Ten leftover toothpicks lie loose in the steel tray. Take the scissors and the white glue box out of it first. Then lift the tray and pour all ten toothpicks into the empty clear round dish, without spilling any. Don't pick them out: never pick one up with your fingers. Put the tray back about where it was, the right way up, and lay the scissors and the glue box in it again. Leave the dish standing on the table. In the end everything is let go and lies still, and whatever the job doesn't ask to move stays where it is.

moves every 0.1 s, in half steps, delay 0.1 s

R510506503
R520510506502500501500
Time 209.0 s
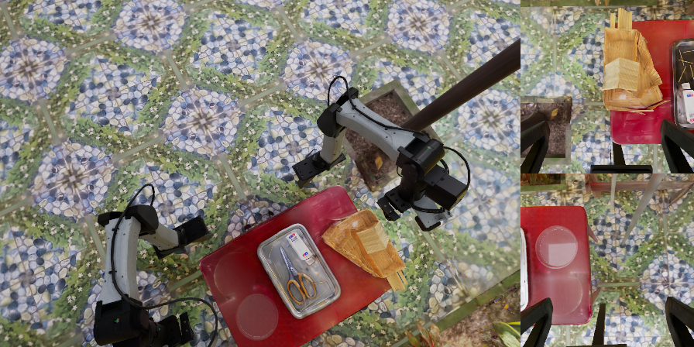C577 R447700182521588457411500455098 L604703269522590462413501451098

R542524511505500503494
R559530513507502504494
R546524506504504502500
R546526502503508504493
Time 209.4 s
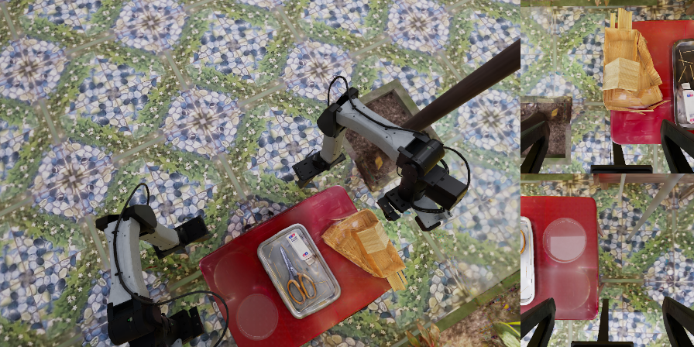C577 R455704186522590463413501451093 L604703269522590462413501451098

R552530500503510504493
R566538503504508505500
R572542504506510505492
R569542502506512505492
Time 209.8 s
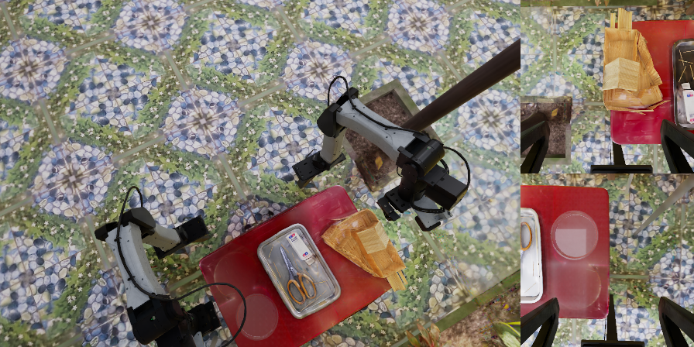C577 R464710189519593468414500449085 L604703269522590462413501451098

R569540502504512505500
R568542504504512505493
R570542505504510505493
R571542506504510505500
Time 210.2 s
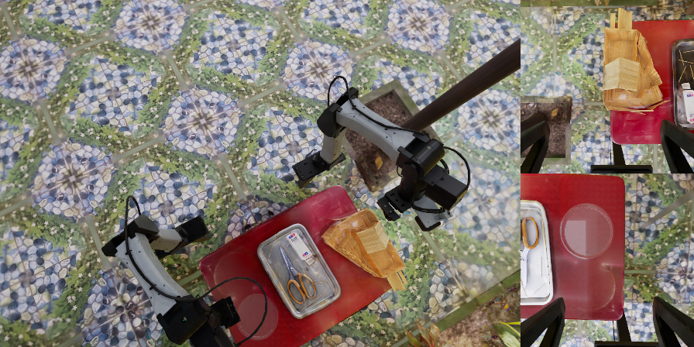C577 R476717192516595473414500450075 L604703269522590462413501451098

R573544507505510503492
R574540505505510503492
R577536504504508502500
R580532503504508502493
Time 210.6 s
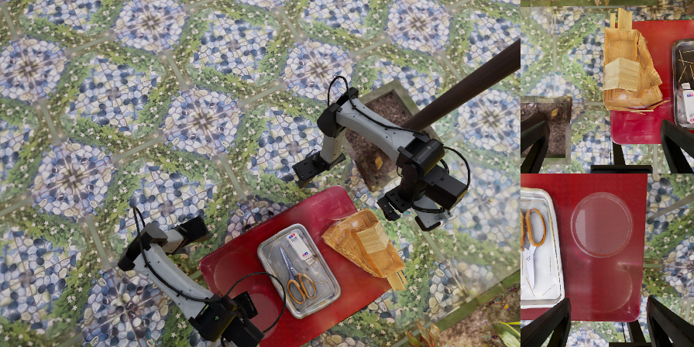C577 R488726195511597480413499450066 L604703269522590462413501451098

R580530503502506501493
R579532505502506501500
R578534507504506502493
R579536509504506500493
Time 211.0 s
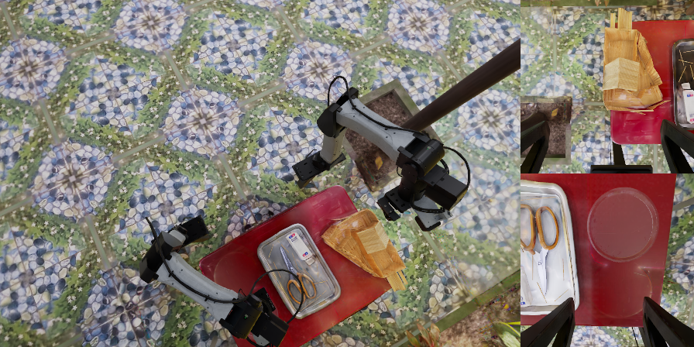C577 R500733198508598484413499450058 L604703269522590462413501451098

R579536509506506501500
R577540513508506502495
R578540514508504502495
R574544518510504503500
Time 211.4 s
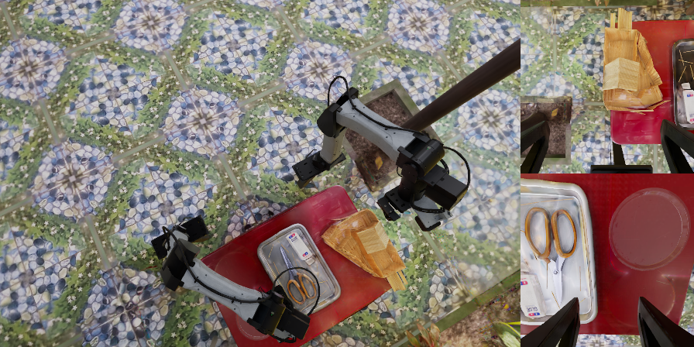C577 R512740200506599488413499450050 L604703269522590462413501451098

R570546521511504506500
R568548522512504506500
R565550523512504506500
R553552523513502509500
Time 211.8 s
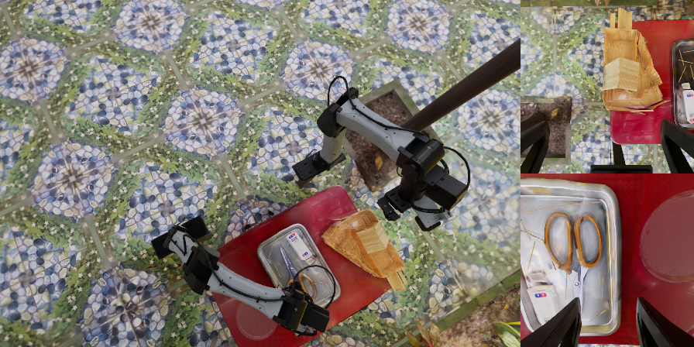C577 R525748202505600492413500450049 L604703269522590462413501451098

R543548522511502508500
R531544518511502508500
R523536517509502509500
R512524511505502507500
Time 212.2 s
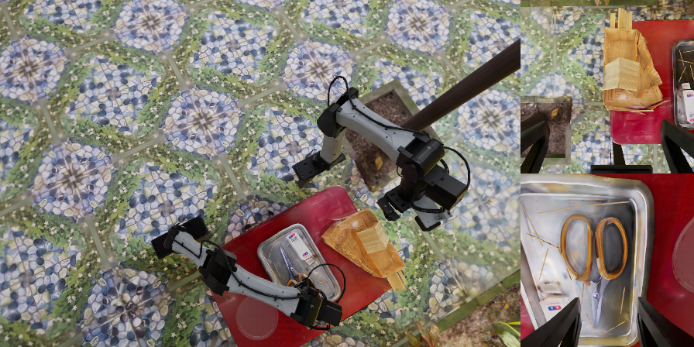C577 R534756205503600497413501450049 L604703269522590462413501451098

R506522510505502507500
R502520510505502507500
R505522507504502505500
R505524507504502505500
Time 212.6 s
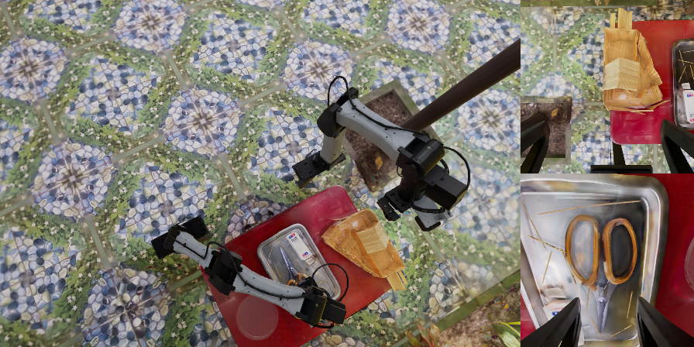C577 R536758206502600499413501450049 L604703269522590462413501451098

R504524509504502505500
R507524508504502505500
R506522505
R504520505
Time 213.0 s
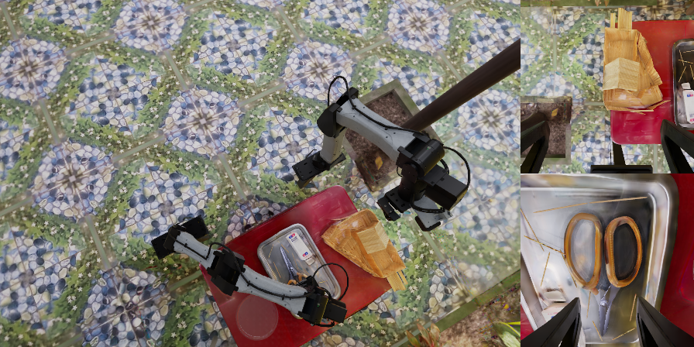C577 R537761206500600500413500450049 L604703269522590462413501451098

R503514504
R500512504
R500512504
R500512504
R500512504
R500512504
R498512504
R498512504
R498512504
R498512504
R498512504
R498512504
R498512504
R498512504
R499510502
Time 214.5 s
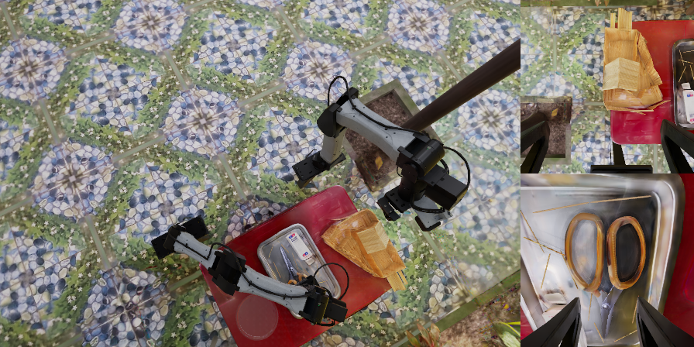C577 R537762207500600501413501451049 L604703269522590462413501451098

R499508502
R499506502
R499504502
hold
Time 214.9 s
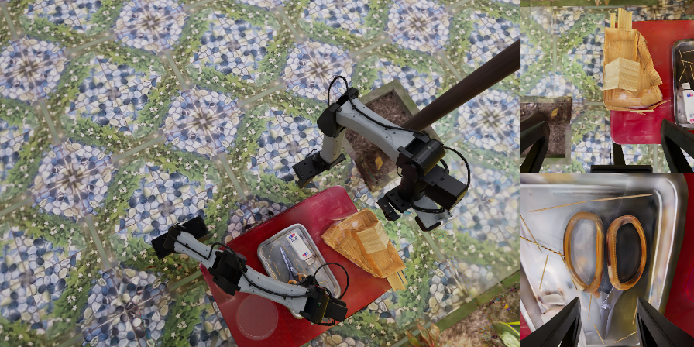C577 R537763207500600501413500451049 L604703269522590462413501451098

hold
hold
hold
hold
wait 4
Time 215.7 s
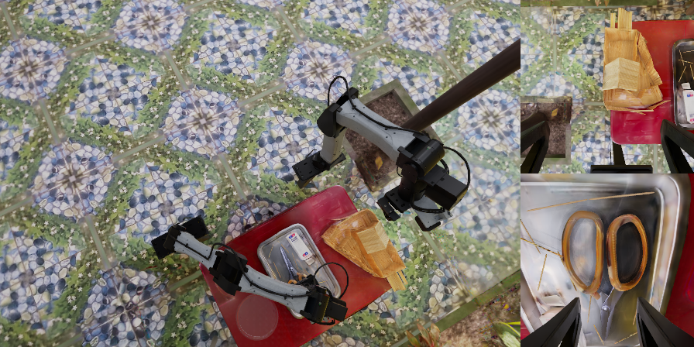C577 R537764207499600501413500451049 L604703269522590462413501451098

hold
R505504496
R505510494
R508526489
R511538483
R510530485
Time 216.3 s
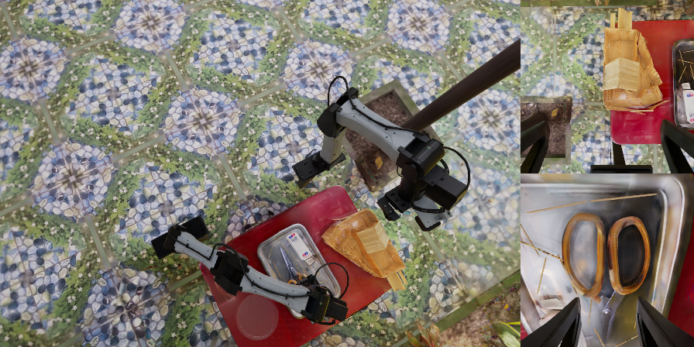C577 R538766207498600501413499451049 L604703269522590462413501451098

R508528489
R506524488
R506524489
R500524491
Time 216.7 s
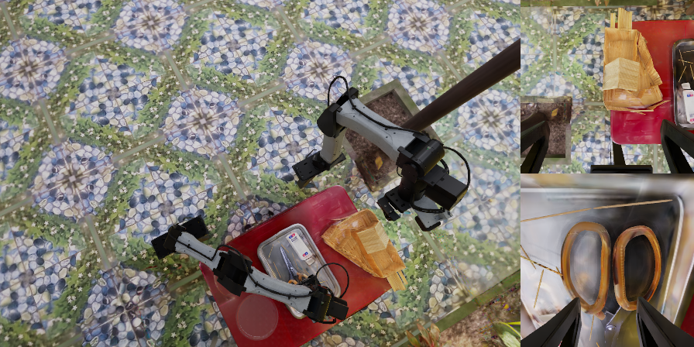C577 R540770206499600501413500451049 L604703269522590462413501451098

R496524491
R495526493
R492530494
R495528493
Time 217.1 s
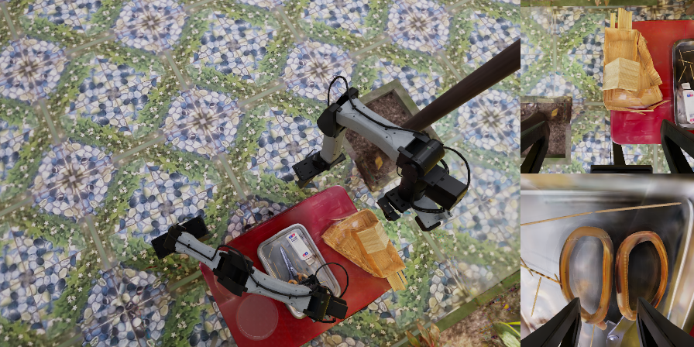C577 R540773206499600501413500451049 L604703269522590462413501451098

R495520493
R496516491
R492518494
R492514494
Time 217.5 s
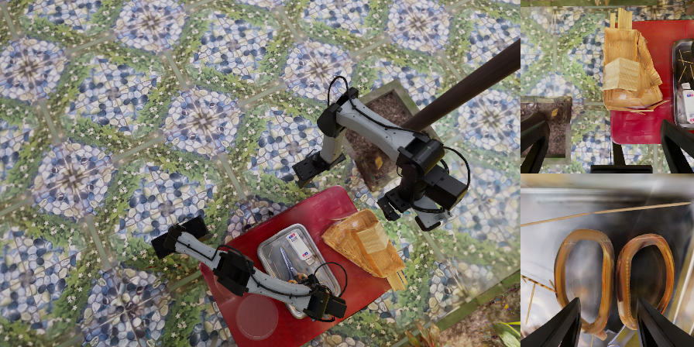C577 R540775206499600501413500451049 L604703269522590462413501451098

R492514494
R493508492
R493508492
R492508494
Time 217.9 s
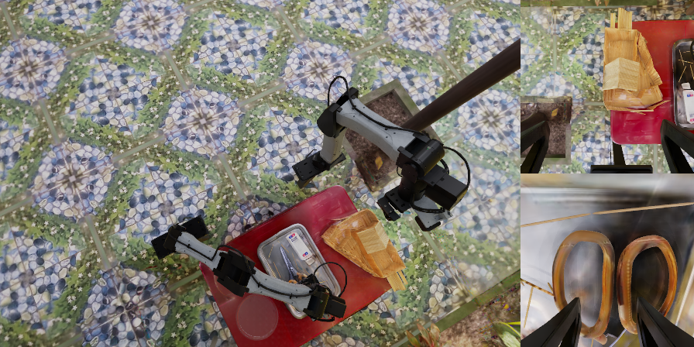C577 R540776206499600501413500451049 L604703269522590462413501451098

R492508494
R492508494
R492508494
R492508494
R492508494
R492508494
R492508494
R492508494
R492508494
R492508494
R492508494
R494506495
R496502495
hold
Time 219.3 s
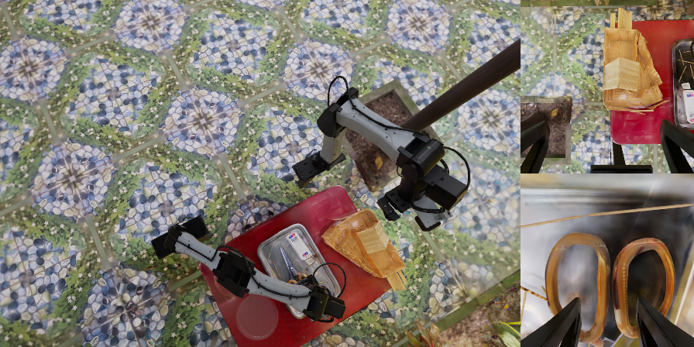C577 R540777205499600501413500451049 L604703269522590462413501451098

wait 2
R499500502500500500494
R499500502500500500494
R500498500500500500489
R502496501500500500489
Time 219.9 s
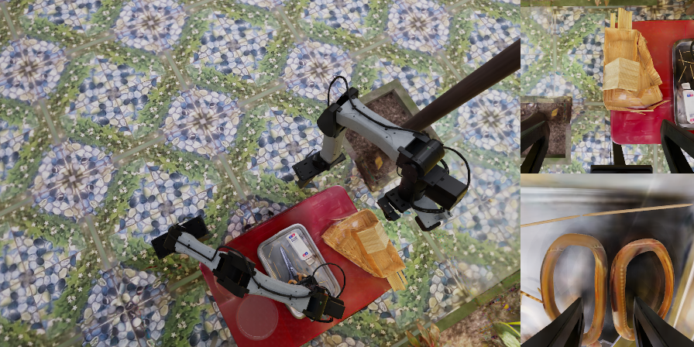C577 R539777205498600501413499451044 L604703269522590462413501451098

R502496501498500499489
R503496499498500499489
R503496499498500499489
R503494499498500499489
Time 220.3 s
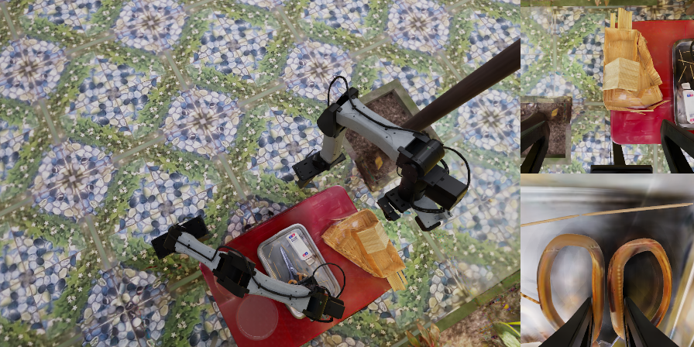C577 R539777205498600501413499451028 L604703269522590462413501451098

R503494499498500499494
R503494499498500499494
R503496499498500499494
R503496499498500499504
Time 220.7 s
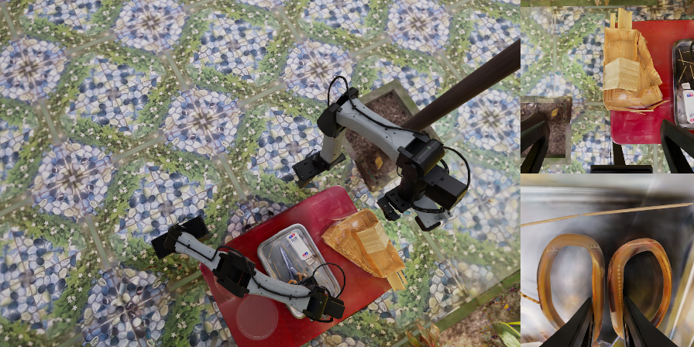C577 R539777205498600501413499451027 L604703269522590462413501451098

R503494499
R503494499
R503496499
R503496499
R503496499
R503494499
R503494499
R503496499
R503496499
R503494499
R503494499
R503496499
R503496499
R503494499
R503496499
R503496499
R503494499
R503494499
R503496499
R503496499
R503494499
R503496499
R503496499
R504490500 L495504497
R506486501 L487510495502500501500
R509474505 L472522490505498503500
R512460506 L459530483504496505500
R497446510 L448536479506494505491
R480438512 L443540479506490505491
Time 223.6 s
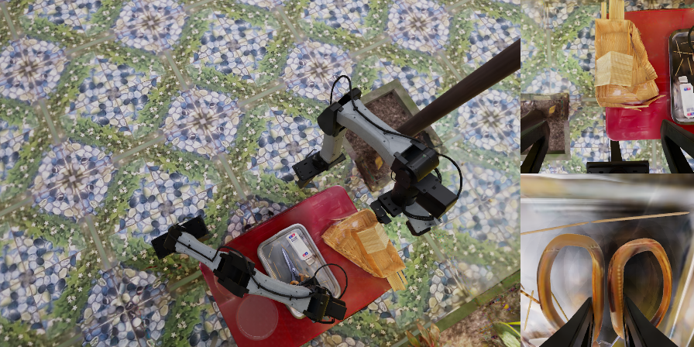C577 R541775204500600501413501451027 L599707267518592465411500454096

R473446513 L457528482504488502495
R453430512 L461530484504486502494
R441412510497502496500 L459532483504484502494
R444408504496502491500 L459532483504486502500
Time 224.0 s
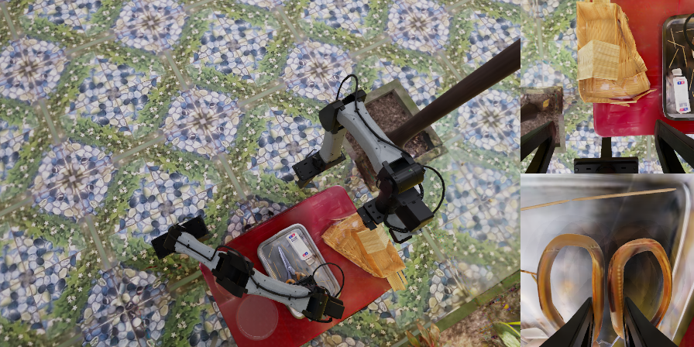C577 R535774207494600503413496451027 L590714263516594470411500454086

R448412496494502486500 L457534482504486502495
R442428490494502486500 L460534481505484503495
R436442494494502490500 L458536480505486503500
R433446494494502490500 L458542480507486504494
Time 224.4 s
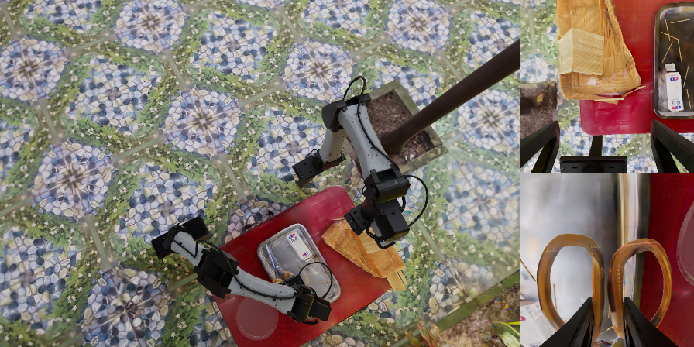C577 R523766208494600503412496452027 L581719260515595474412500453080

R432448496495500488500 L457546480509486505494
R435450495495500488500 L459546479509486505500
R431452493493500487500 L457546478509486505495
R430456495493500487500 L455546479509486505495
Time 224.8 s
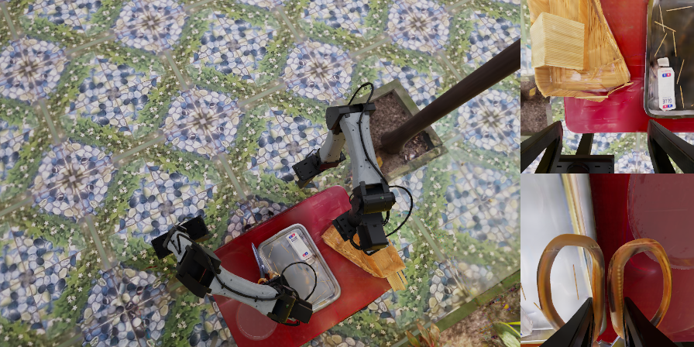C577 R511763208494600504411496454027 L574725257512597478413500451075

R431460498494500490500 L456544481507488504500
R430464495494500490500 L456546481509488505494
R428468496494498490500 L454548480509488505494
R427472498495498493500 L456548481509488505500
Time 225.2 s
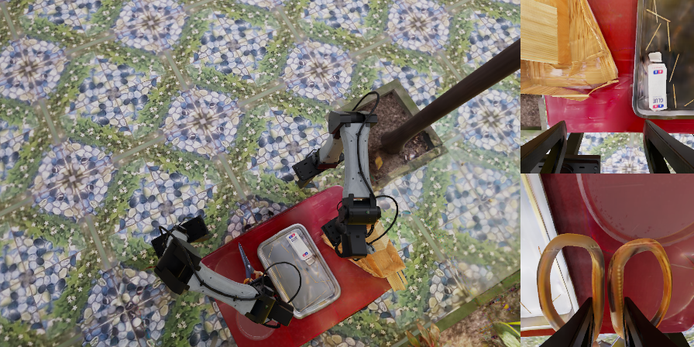C577 R497761208496600503411498455027 L565733253510598484414500449067

R427474498495498493500 L453550482511488506495
R427480498493498492500 L450552483511488506500
R426484500495498493500 L452550484511490506500
R427494498495498493500 L446554483511490508500
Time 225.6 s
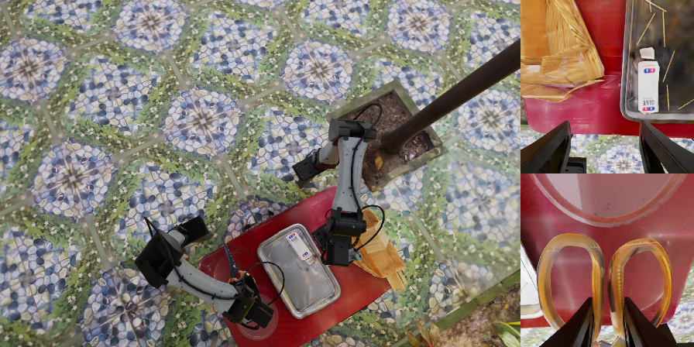C577 R483760209496600503410498456027 L557740250509599488415501447061

R431506498495498493500 L443558484513490509500
R447508497495496493500 L450550487511490508500
R465520498494496495500 L448554487511490508500
R483526493493496492500 L452552488510490507500
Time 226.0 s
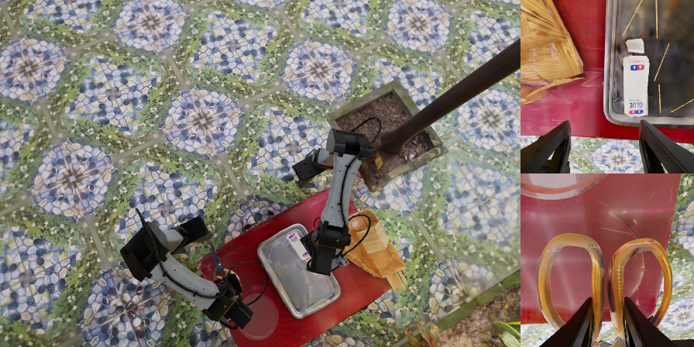C577 R471763209496600504410498457027 L549749246506600494416502445061

R488528494493496492500 L455550490510492507500
R496524491493498492500 L461546493510492507500
R506518489491498491500 L471540496508492506500
R510516489493498492500 L476536499508494506500
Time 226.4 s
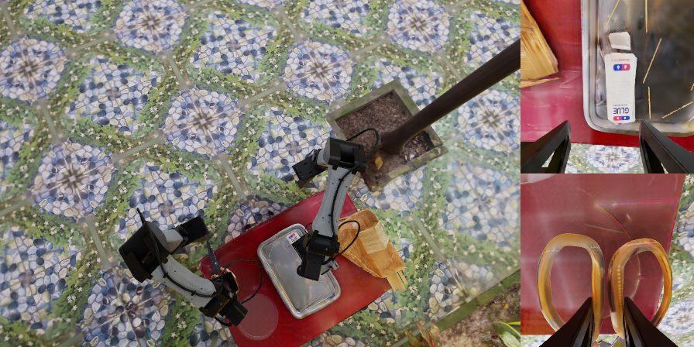C577 R468769210497600504410499456027 L543756243503600497417501444061

R506516492494498495500 L479534501509494505500
R505510494 L484526505509496505500
R503512495 L486526509508496502500
R502510496 L488522510508496502500
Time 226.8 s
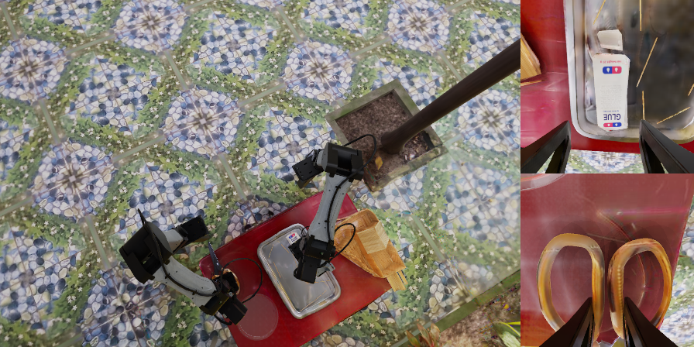C577 R469772209499600502410500456027 L541760242501600498418500442061

R501512498 L489526512508496502500
R501514498 L491530513511498501500
R501510498 L493526514511498501500
R501506498 L494520515509498500500
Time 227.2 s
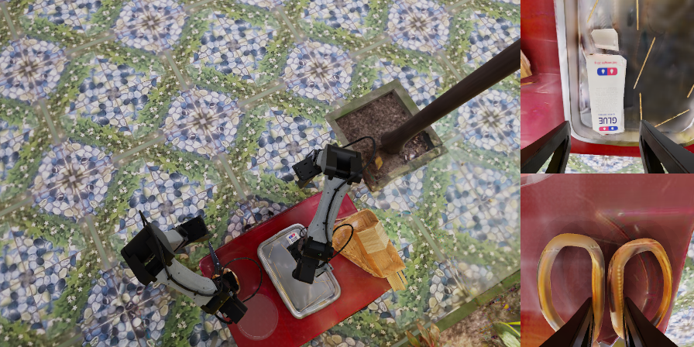C577 R469774209499600502410500456027 L540762241501600498418499442061

R501504498 L496518516507498499500
R501502498498500499523 L496516516507498499500
R498502499498500499523 L498514517509498500500
R498500499500500500515 L499510515507498499500
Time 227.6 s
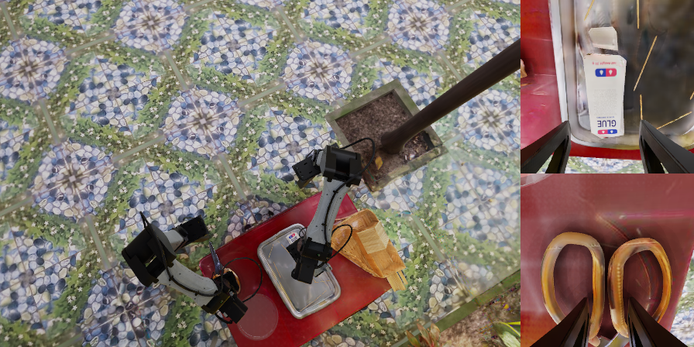C577 R469776209499600502410500456041 L539764241500600498418499442061

L498510517509498500500
L498510517509498500500
L498510517509498500500
L498510517509498500500
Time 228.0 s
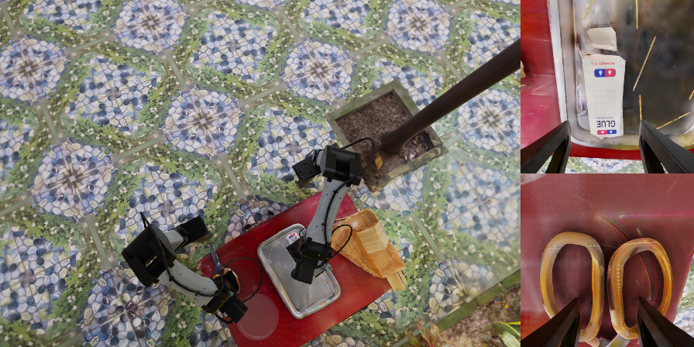C577 R469776209499600502410500456049 L539764241500600498418499442061

L498510517509498500500
L501510516507498499500
L501508516507498499500
L501504512505498498500
L501502507
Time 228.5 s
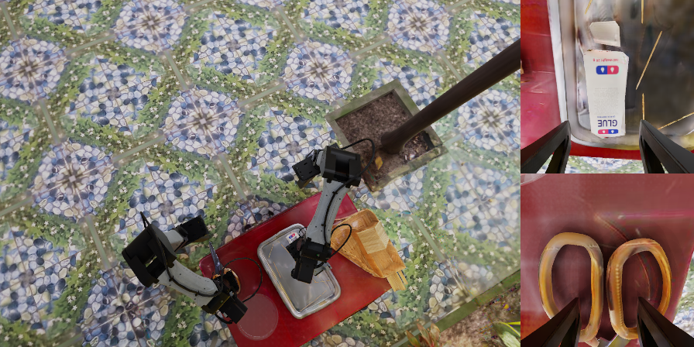C577 R469776209499600502410500456049 L539765242500600500419500441061

L501502507
L501500507
L501500507
L501500507
L502500505
L502500505
L502500505
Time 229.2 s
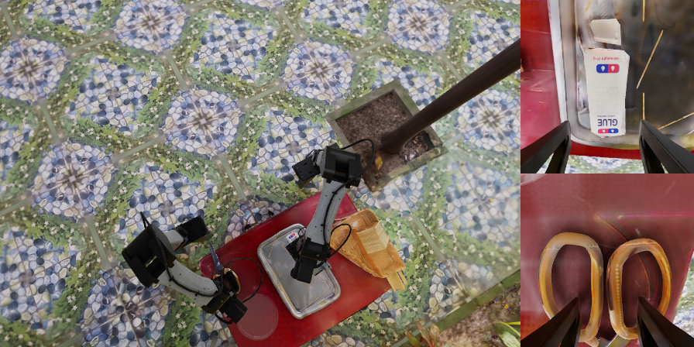C577 R469776209499600502410500456049 L539765242500600500419500441061

L502500505
L503500504
L503500504
L503500504
L503500504
L503500504
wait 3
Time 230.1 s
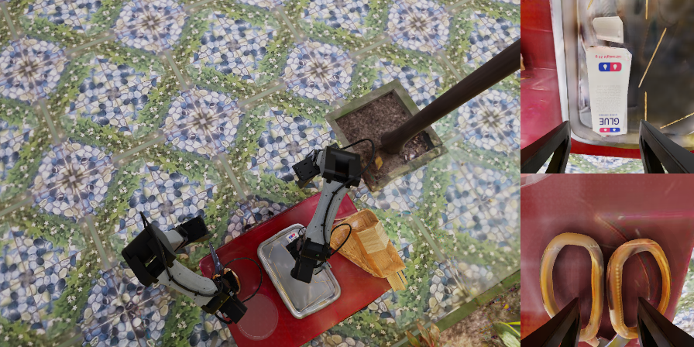C577 R469776209499600502410500456049 L539765243500600501419501441061

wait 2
R500492500 L501504498
R502484501 L501508498
R500460500 L502516496500502500495
R499440497 L504526493500502500495
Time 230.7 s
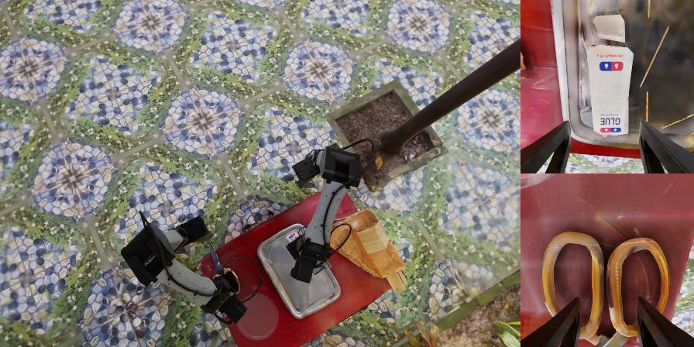C577 R469775209500600501410500456049 L539765243501600502419502441060

R489422492 L503534490497502501495
R475416492 L502538488
R469432499504500505500 L500530487495504502500
R458438498505498507500 L499524484495504502500
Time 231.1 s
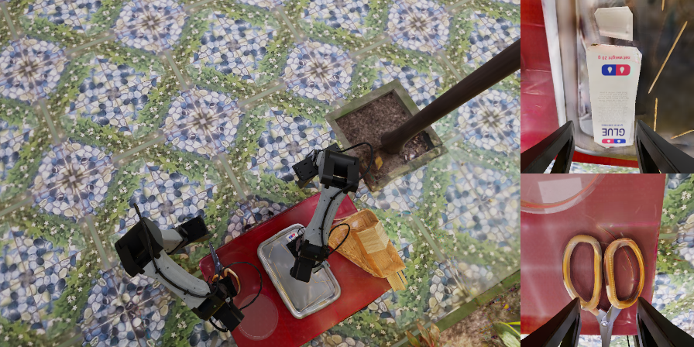C577 R469763205503600498410502457049 L539770244501600504419503441054

R448440496507496508500 L499524484495504502500
R449442489506496505500 L500522487495504502500
R450446487504496505500 L500520491495504502500
R456458493504494505500 L500514491495504502500
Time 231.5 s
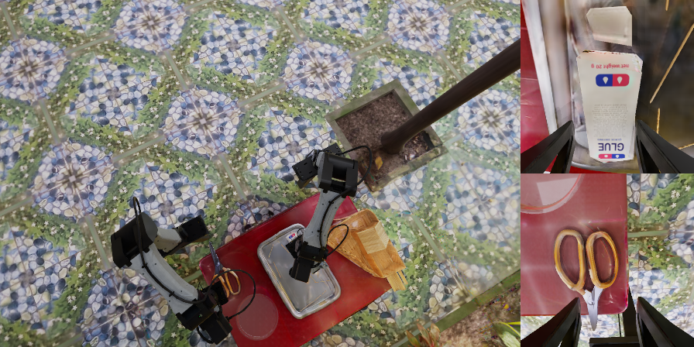C577 R462753203502600499409501458049 L539774243501600504419503442054

R463466494506494505500 L501510489495504502500
R469472495504494505500 L501510489
R475476496503494504500 L502510492
R481480497503494504500 L501508494
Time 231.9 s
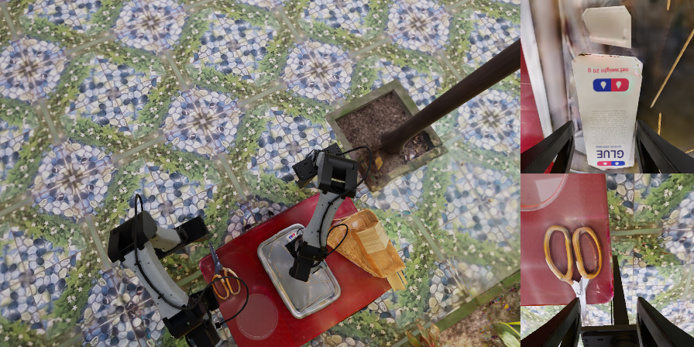C577 R456748200501600500409501458049 L539775243501600503419502442054

R486482497 L502506492
R487484495 L502506492
R485486494 L502506492
R485486494 L501506494
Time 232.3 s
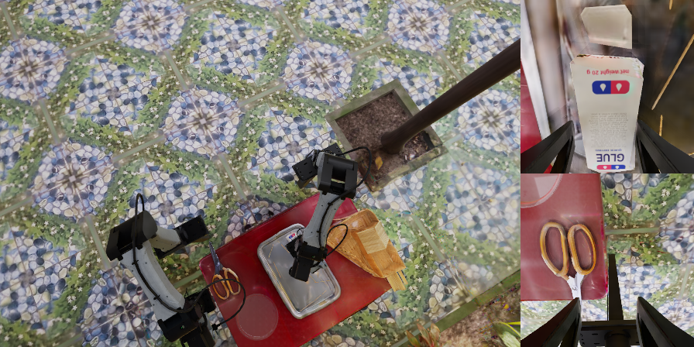C577 R454746200500600501410501457049 L539776243501600502419502442054

R488484494 L503504495
R491486495 L503504495
R495490497 L503504495
R498494499 L503504495
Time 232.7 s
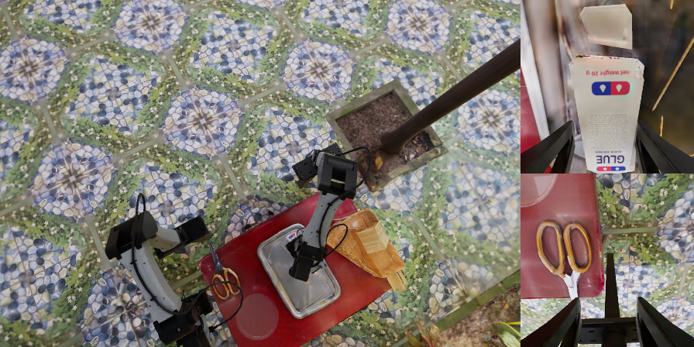C577 R452744199500600501410500456049 L539776243501600502419502442054

R498494499 L503502495
R498494499 L501502494
R499494497 L501502494
R499494497 L501502494
R499494497 L501502494
R499494497 L501502494
R499494497 L503502495
R499496497 L502502496
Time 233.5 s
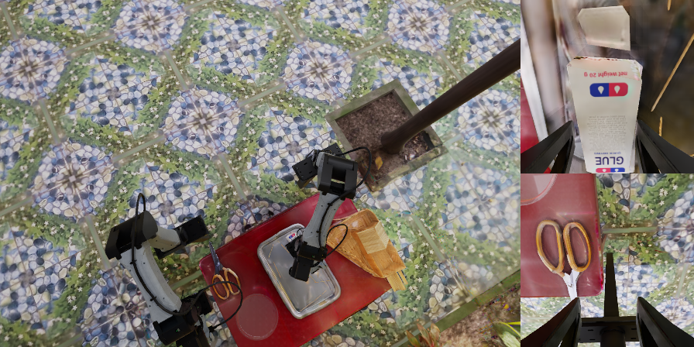C577 R452744199500600501410500456049 L539776243500600502418501442054

hold
hold
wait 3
L503500499500498500494
L503500499500500500494
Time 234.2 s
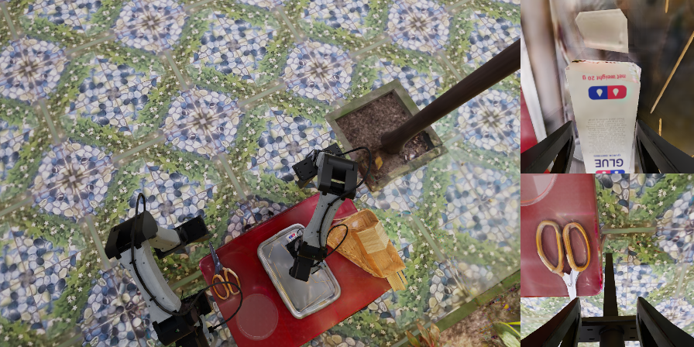C577 R452743199500600501410500456049 L539777242500600501418501443053

L500500500500500500489
L500500500500500500489
L500500500500500500489
L501500503501500498489
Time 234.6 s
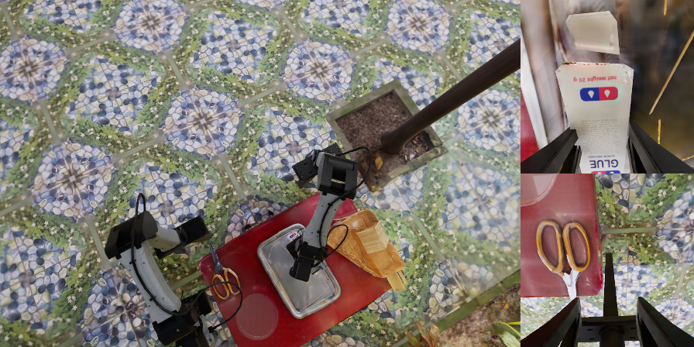C577 R452743199500600501410500456049 L539777242500600501418500443041

L501500503501500498489
L501500503501500498494
L501500503501500498494
L502500501501500498494
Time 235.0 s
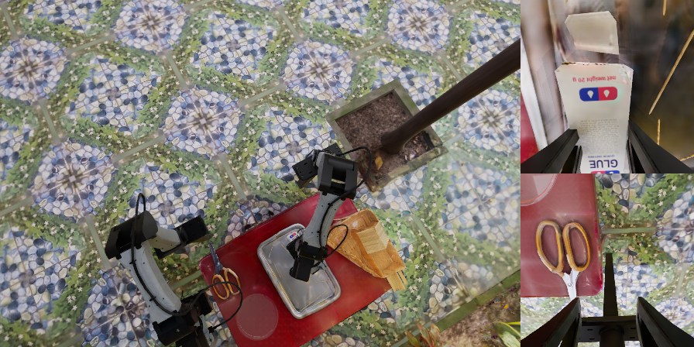C577 R452743199500600501410500456049 L539777242500600501418500443040

L501500503501500498504
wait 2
R496502500 L502490501
R492502498 L501482503
R480506494 L488458501
R470508493 L475436496
R460512490 L450428487500502500500
